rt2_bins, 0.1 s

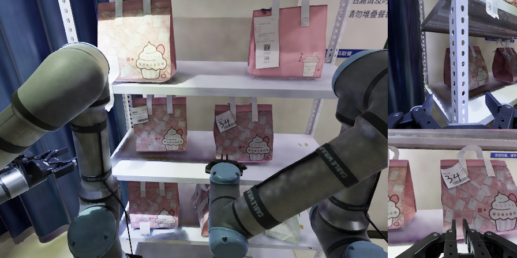R 375 8 464, 100 2 0, 2 -100 0, 15. L 250 534 517, 91 -42 0, -42 -91 0, 88. Camera -349 10 966, 87 14 -47, 16 -99 0

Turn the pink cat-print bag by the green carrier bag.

0 125 128 124 128 128 129 211 128 128 128 128 128 128 0
